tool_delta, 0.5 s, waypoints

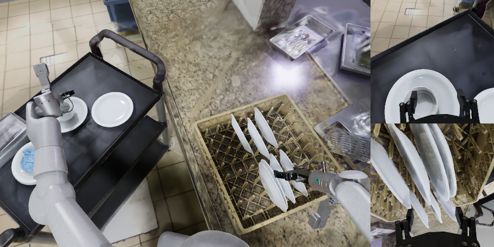R 351 791 251, -21 87 45, -97 -13 -19, 71. L -547 852 617, -31 68 67, 91 -1 42, 69. Camera 1041, 0 87 49, 100 0 0

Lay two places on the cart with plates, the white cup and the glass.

R504499501501501499500 L500500500501500499501
